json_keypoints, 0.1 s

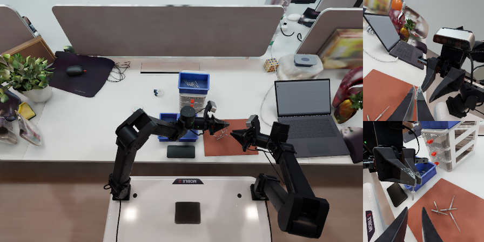R 229 -193 147, 47 81 -36, 73 -58 -35, 21. L 261 -156 168, 0 -100 -2, -85 -1 53, 1. Camera -155 44 937, 49 0 -87, 0 -100 0
{"right": {"points": [172.3, -289.2, 190.2, 213.8, -180.6, 154.2, 243.8, -204.5, 140.0]}, "left": {"points": [261.1, -35.8, 170.6, 252.0, -155.9, 173.4, 269.5, -155.7, 162.4]}}

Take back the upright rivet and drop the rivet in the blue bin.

{"right": {"points": [167.1, -281.3, 176.7, 222.1, -176.6, 147.3, 254.8, -203.0, 144.8]}, "left": {"points": [259.9, -34.9, 172.2, 250.7, -154.9, 171.2, 270.6, -154.8, 169.0]}}
